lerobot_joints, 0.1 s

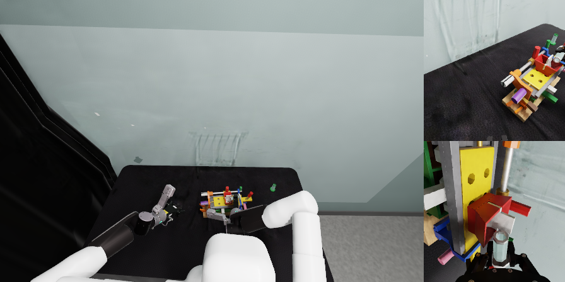R joints 105 7 -139 -104 92 52 -60, 518 -66 150, 88 -6 -48, 48 19 86, 20. L joints -87 89 111 -123 -79 17 4, 432 235 177, 66 -42 -62, -54 -84 0, 13. Camera -79 65 1197, 70 2 -71, 5 -100 3
{"right_j1.pos": 104.7, "right_j2.pos": 6.7, "right_j3.pos": -138.8, "right_j4.pos": -104.2, "right_j5.pos": 91.7, "right_j6.pos": 51.8, "right_j7.pos": -60.4, "right_grip.pos": 29, "left_j1.pos": -87.3, "left_j2.pos": 89.3, "left_j3.pos": 111.4, "left_j4.pos": -122.5, "left_j5.pos": -79.2, "left_j6.pos": 17.3, "left_j7.pos": 4.2, "left_grip.pos": 19}

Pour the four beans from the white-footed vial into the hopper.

{"right_j1.pos": 104.0, "right_j2.pos": 15.1, "right_j3.pos": -135.7, "right_j4.pos": -106.8, "right_j5.pos": 83.7, "right_j6.pos": 47.2, "right_j7.pos": -53.9, "right_grip.pos": 0, "left_j1.pos": -87.3, "left_j2.pos": 89.3, "left_j3.pos": 111.4, "left_j4.pos": -122.5, "left_j5.pos": -79.2, "left_j6.pos": 17.3, "left_j7.pos": 4.2, "left_grip.pos": 19}
